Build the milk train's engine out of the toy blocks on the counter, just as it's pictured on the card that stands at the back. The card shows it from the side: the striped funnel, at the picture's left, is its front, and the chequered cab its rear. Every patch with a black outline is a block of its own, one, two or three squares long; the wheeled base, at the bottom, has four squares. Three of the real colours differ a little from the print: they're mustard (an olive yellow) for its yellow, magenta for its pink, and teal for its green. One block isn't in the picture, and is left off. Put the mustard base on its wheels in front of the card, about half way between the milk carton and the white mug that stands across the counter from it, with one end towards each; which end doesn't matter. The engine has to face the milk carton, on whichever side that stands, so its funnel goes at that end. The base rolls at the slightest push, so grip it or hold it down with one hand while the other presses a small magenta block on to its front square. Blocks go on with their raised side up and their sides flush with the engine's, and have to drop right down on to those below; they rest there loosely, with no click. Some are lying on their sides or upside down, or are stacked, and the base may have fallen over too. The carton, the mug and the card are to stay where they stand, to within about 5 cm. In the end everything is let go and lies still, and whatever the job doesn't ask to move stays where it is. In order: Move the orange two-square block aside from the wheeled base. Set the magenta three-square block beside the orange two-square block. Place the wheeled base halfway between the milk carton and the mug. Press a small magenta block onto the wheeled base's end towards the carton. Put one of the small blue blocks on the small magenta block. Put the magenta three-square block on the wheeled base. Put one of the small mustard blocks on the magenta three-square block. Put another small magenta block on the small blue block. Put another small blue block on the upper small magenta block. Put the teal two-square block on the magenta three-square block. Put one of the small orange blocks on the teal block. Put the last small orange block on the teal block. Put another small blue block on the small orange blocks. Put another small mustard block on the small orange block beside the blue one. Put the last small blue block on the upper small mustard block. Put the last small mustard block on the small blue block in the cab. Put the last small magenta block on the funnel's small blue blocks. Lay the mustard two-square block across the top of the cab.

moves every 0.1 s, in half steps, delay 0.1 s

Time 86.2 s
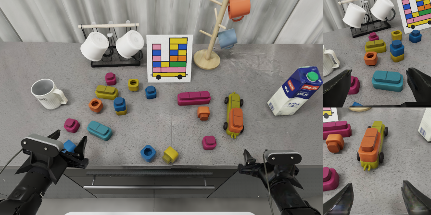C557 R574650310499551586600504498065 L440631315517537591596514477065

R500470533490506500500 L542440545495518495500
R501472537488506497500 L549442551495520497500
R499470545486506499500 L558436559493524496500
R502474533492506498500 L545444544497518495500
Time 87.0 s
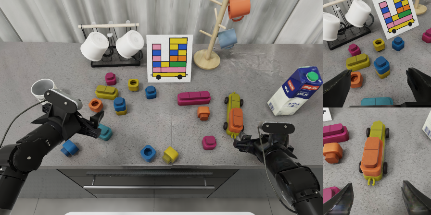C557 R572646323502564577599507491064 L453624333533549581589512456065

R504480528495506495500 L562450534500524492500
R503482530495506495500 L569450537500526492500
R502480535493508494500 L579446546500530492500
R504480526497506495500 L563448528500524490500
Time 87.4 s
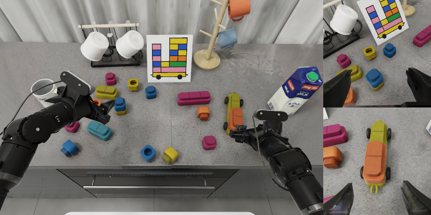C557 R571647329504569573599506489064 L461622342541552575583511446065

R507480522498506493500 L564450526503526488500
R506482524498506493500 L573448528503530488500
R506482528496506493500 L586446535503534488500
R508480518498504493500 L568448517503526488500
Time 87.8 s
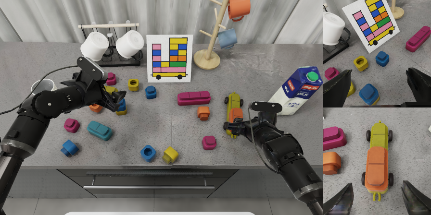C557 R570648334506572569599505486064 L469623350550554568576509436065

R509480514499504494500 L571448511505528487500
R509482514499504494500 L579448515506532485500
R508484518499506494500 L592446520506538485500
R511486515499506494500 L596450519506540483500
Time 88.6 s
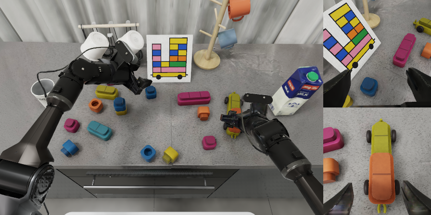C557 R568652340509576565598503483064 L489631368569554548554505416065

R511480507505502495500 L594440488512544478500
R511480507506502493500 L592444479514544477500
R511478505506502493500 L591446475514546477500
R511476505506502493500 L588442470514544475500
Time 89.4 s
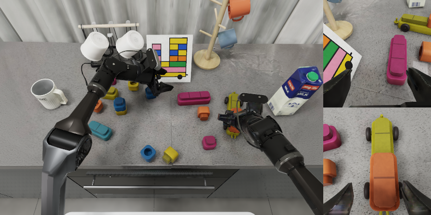C557 R568656342510577563598503482064 L510652377583550524525504403065

R512474501505502495500 L551422451512532478500
R513474499505502495500 L543414449512526478500
R513472499505502495500 L539408450510524478500
R513470499506500493500 L539404450509522480500
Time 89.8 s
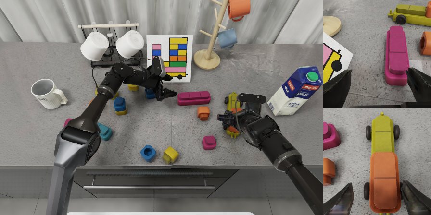C557 R568657342510578562598502482064 L514660378585549519519504402065

R513470499506500493500 L537402451509522480500
R513470499507502496500 L535394451509520480500
R513470499507502496500 L532388452510520478500
R513470499507500496500 L532384452510520478500
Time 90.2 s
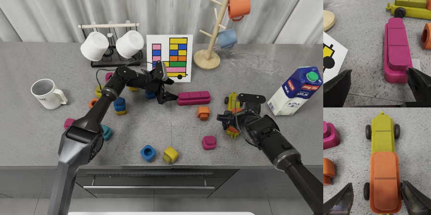C557 R568657342510578562598502482064 L515665378585550516517503402065

R513470499506500493500 L532382452510520478500
R513472497506500493500 L532382452510520478500
R515472497506502493500 L532378452510520478500
R515470497506502493500 L530374452510518478500
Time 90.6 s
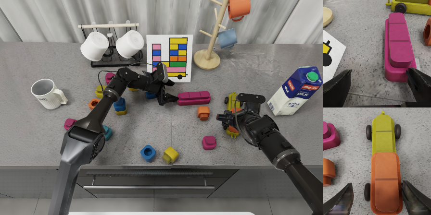C557 R568658342510578562598502482064 L516668378585551516517503401065

R513468497506500493500 L528368451510518478500
R514468495505500495500 L526366451510518478500
R512472495505500495500 L526366451510518478500
R510478494 L526366451510518478500
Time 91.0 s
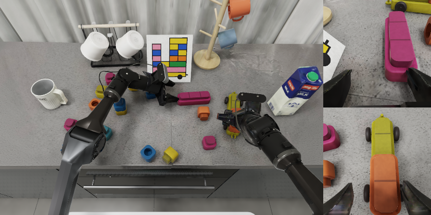C557 R568656343511577563598501482064 L516668378585550515516503401065

R509486498 L523376454509516480500
R504494499 L517396463508512483500
L510430476507508489500
L503466488503504495500
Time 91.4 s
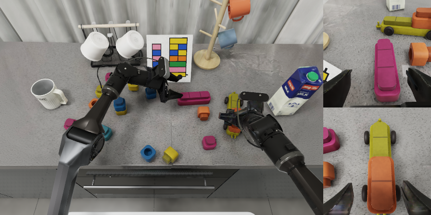C557 R569654342511576564598500482064 L520653373590542511509506401065

L500494498
L498504501
L499504504
L499506504
L500504502
L498506501
L498506501
L500506502
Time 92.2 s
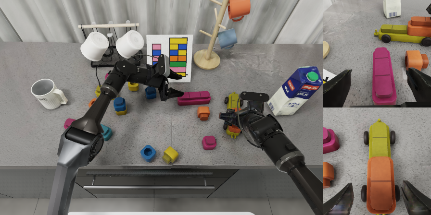C557 R569654342512576564598500482064 L520651372590541511508507401065

L500506500
L500506500
L500506500
L500504500
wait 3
R497514512502500500500
R495526521506498501500
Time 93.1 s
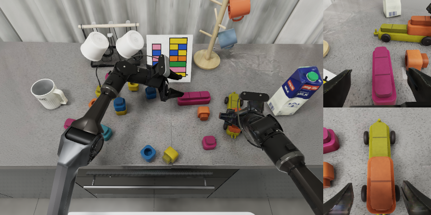C557 R569654342512576564598500482064 L520651372590542511508507401065

R496546524504500501500
R502562519498500501500
R505562512494502501500
R506554508494502501500
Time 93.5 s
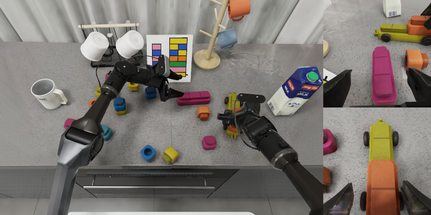C557 R570661346512575565598500482064 L520652372590542511508507401065

R503540505
R503530503496504501500
R502522500
R500518498
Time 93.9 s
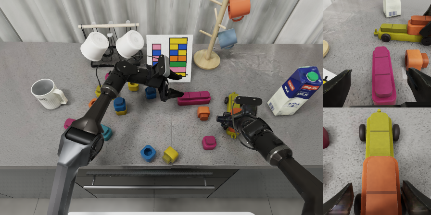C557 R570665346513576563598499482064 L520652372590542511508507401065

R500514498
R499512498
R499512498
R499512498
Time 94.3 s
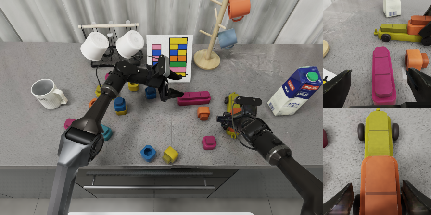C557 R571666346513576563598499481064 L520652372590542511508507401065

R499512498
R499510498
R499504498500500500460
R500502500500500500460
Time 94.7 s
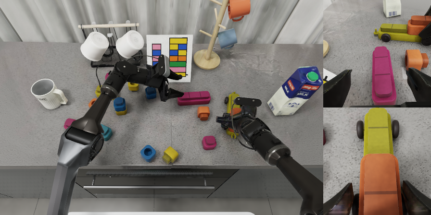C557 R571667346513577563598499481049 L520652372590542511509507401065

R500500500500500500460
R498500500500500500460
R498500500500500500460
R498500500500500500460
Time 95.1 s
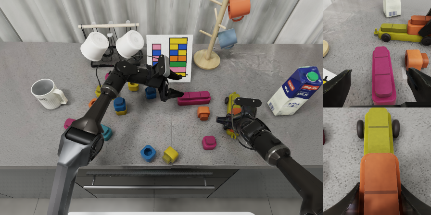C557 R571667346513577563598499480041 L520652372590542511509507401065

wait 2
R500494500
R500488500
R500482500
R500474500
R500468500
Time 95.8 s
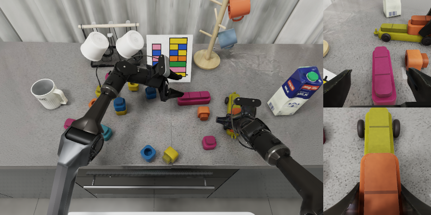C557 R571667346513577562598498481041 L520652372590542511509507401065

R500464500
R500462502
R500460502
R500462502
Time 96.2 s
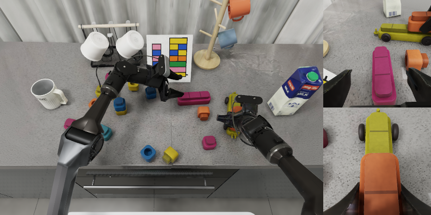C557 R570663346514578562598498481041 L520652372590542511509507401065

R500464500
R509464496
R518462494501498502490
R546468487
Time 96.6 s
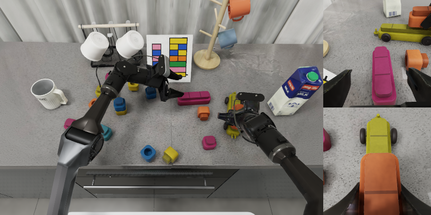C557 R571660345513578561598498481041 L520652372590542511509507401065

R567476479499498504490
R556484483
R555484478501498502490
R562480474506498501490
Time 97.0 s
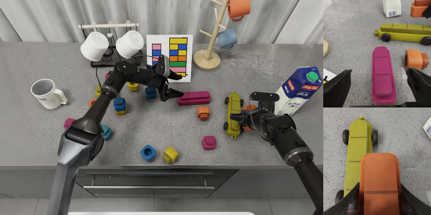C557 R581657342512579560598499482041 L520652372590542511509507401065

R564476474508498502490
R555500476508500502490
R543520484510502502490
R536530488510502502490
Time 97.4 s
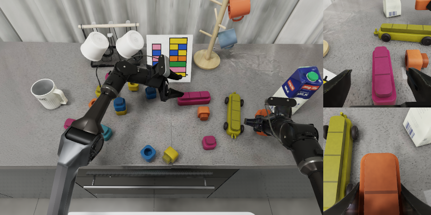C557 R591659337512579560598498482041 L520652372590542511509507401065

R528522494512502503490
R518516500512502503490
R509514504510504502490
R504512507510504502490
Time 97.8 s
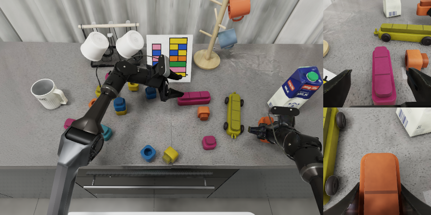C557 R595664335512578561599498483041 L520652372590542511509507401065

R504510507507504504490
R504510509507504504490
R504512509505504503490
R504514507505506503490
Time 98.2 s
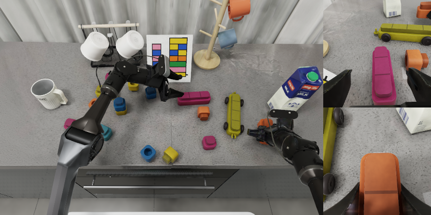C557 R595667334512578562599497483041 L520652372590542511509507401065

R504514507505506503490
R504508509505506505490
R502502509505504503490
R502498509505504503490
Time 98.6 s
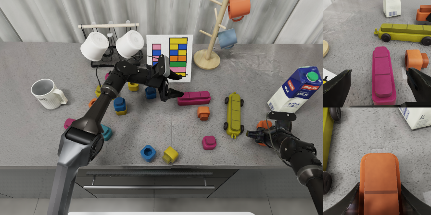C557 R595669334513578562598498483041 L520652372590542511509507401065

R502496509505504503490
R502496509505504503490
R502496509505504505490
R502498509505504505490
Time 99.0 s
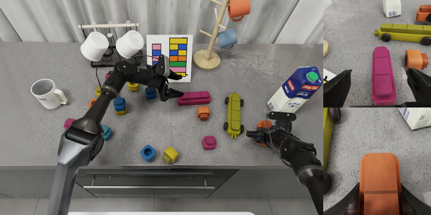C557 R595669334513577562598498482041 L520652372590542511509507401065

R502498507
R501498504
hold
hold
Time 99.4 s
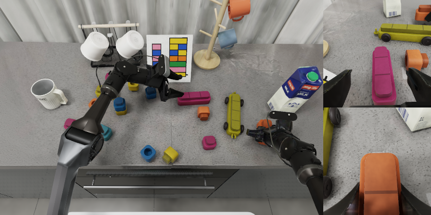C557 R595669335512577563598500481041 L520652372590542511509507401065

hold
R504506499499500498490
R506512499
R506512499
R504514499
R500516498
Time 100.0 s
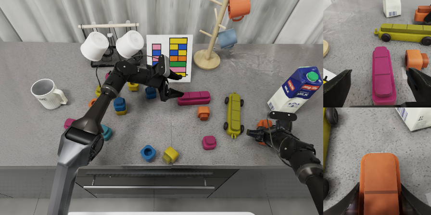C557 R596670336513577563598499481041 L520652372590542511509507401065

R500518498
R499518498
R499520498
R499514498
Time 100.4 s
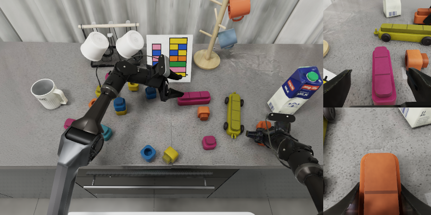C557 R596673335513577563598499481041 L520652372590542511509507401065

R499508498
hold
hold
hold
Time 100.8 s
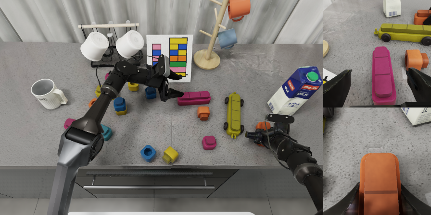C557 R596674335513577563598499481041 L520652372590542511509507401065

hold
R499502498500500498523 L503520503496498501500
R500502500500500498523 L505540505492496500500
R500490500500500500519 L509562506489496502500
R498482500 L515578508487496501500
R496460493 L523580506492498500500
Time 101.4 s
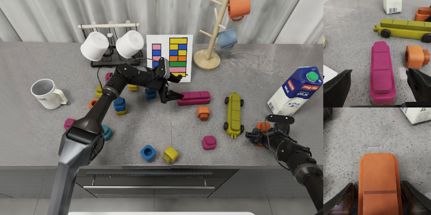C557 R596674335513577562598499480063 L520659373590543509510501400065

R495438488 L529574501
R502424492509496490500 L530558497
R507422498515494479500 L528546496500502500500
R506430508521490472500 L522532495
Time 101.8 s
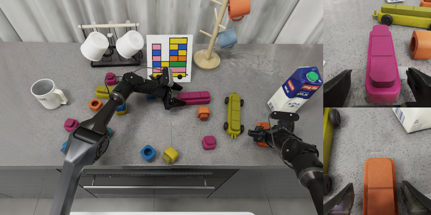C557 R596664334515574565598496482063 L525670373590543509511499401065

R504436517526488467500 L515522496
R494438525530482468500 L509508496
R485440527532480469500 L507500498
R473442524532476471500 L505500497
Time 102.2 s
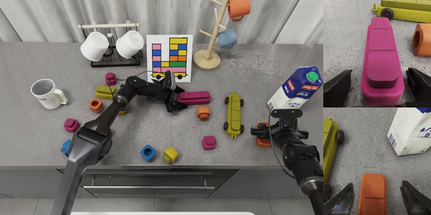C557 R596655337521561576598481488063 L526673373590543509510498401065

R466442523531474473500 L503500497
R456444520530470477500 L503500497
R448444518530468478500 L503500497
R439448514529466480500 L503500497
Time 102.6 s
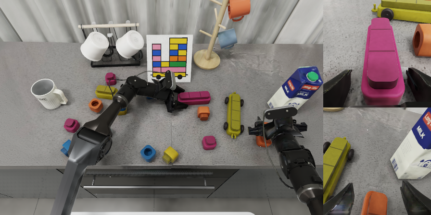C557 R591648340516546587595470498063 L526673373590543509510499401065

R434450511527464482500
R429456503527462484500 L500500498500502500460
R424460500524462485500 L500498500500502500460
R419464493521460489500 L500498500500502500460
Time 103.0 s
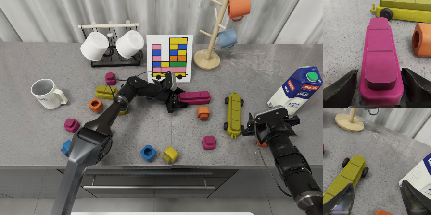C557 R581642341502533594591459512063 L527673373590543509510499400042

R418468488520460493500 L500498500500500500460
R417474484517462496500 L499474498500500500460
R416480480515462496500 L500452498500502500460
R427486478511466498500 L494428484
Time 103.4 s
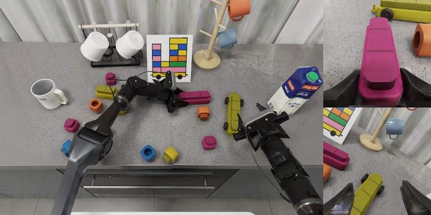C557 R568639339483524595584452527063 L527671373590543509510499401042

R438490477508470500500 L489414470501504502490
R446494478506474501500 L482416463501504504490
R452496478504478501500 L478418456501504504490
R454498477501478502500 L475424449501504506490
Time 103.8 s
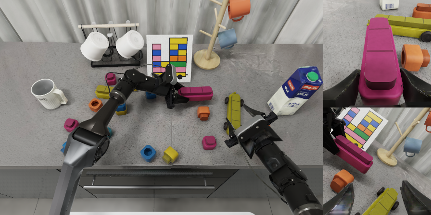C557 R558638335468521592577449539063 L525658368590543506508499400042

R456500477501480502500 L474430446501504506490
R467500484499486504500 L479450460
R471502485499486504500 L480460454502502507490
R470502480499486504500 L479466443503502511490
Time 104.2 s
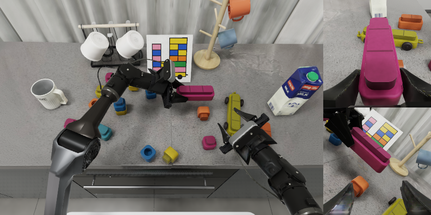C557 R551638331457520588571447547063 L522647360589545504505500400042

R464504477497482503500 L477466433505504514490
R475504484497488503500 L486474449506502510490
R474506481497488503500 L493488445509504514490
R472508479497486503500 L495502435513504522490
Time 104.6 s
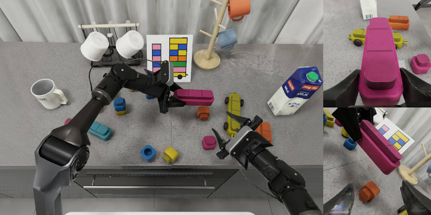C557 R546638327448520583564445553063 L520640349587550503502503400042

R471508476495484503500 L495510427516506527490
R464512469493480502500 L499518430526506529490
R460514463493478502500 L499526436531504532490
R460518459491478502500 L501534447537504534490
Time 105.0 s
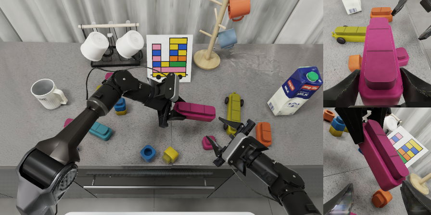C557 R539640321437522575555444562063 L519640334579562504494514401042

R464518460491480502500 L502538457541506533490
R470518464489482502500 L500536465544508529490
R473520467489482502500 L497532470547508528490
R480520472489486502500 L494528476547510526490
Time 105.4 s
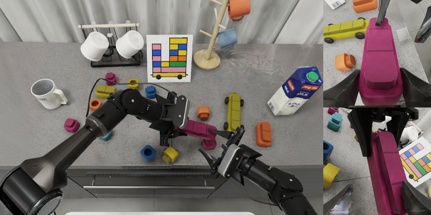C557 R532643312427526563542444571063 L520642322569571512483532407042

R485518478489492502500 L492522482544510523490
R492512490491498502500 L493520496537506517490
R498510500491502504500 L490518506530504513490
R501508504493504504500 L489518512522502510490
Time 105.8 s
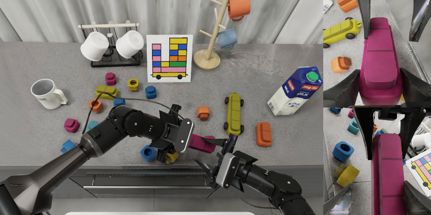C557 R529645307422529556533444576063 L518643314564575518472544415042

R504508507493506504500 L490518514520502509490
R504506509493506504500 L494518517518502509490
R503506511493508504500 L496520517518500509490
R505504512492508506500 L495520519518500509490
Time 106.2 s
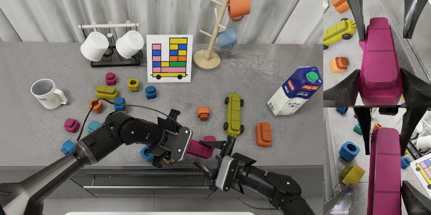C557 R529646305421530553530443577063 L516643311563576519468547417042

R505504512492508506500 L495520519518500509490
R505504514492508506500 L497518522517498508490
R506504516492510506500 L499518529515498506490
R508502518492512506500 L503518532513496505490
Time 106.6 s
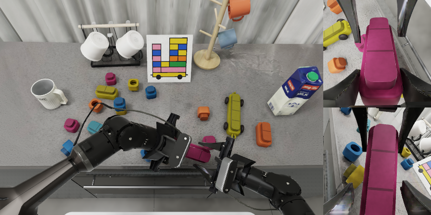C557 R528646304420531552528443577063 L515643308562576520465548420042

R510502519492512506500 L504518534513496505490
R510502519492512506500 L506518536514496503490
R507500520492512506500 L506518536512496503490
R508500518494512507500 L506518536512496503490
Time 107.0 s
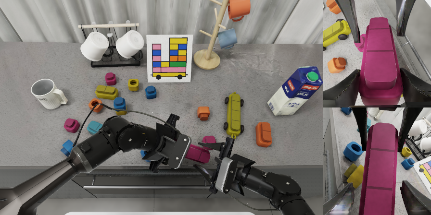C557 R528647305421531552529444578063 L515643309561576521465550420042

R506500516495510505500 L505516530509496504490
R504500509497506503500 L503516523505496503490
L501512513
L502504507
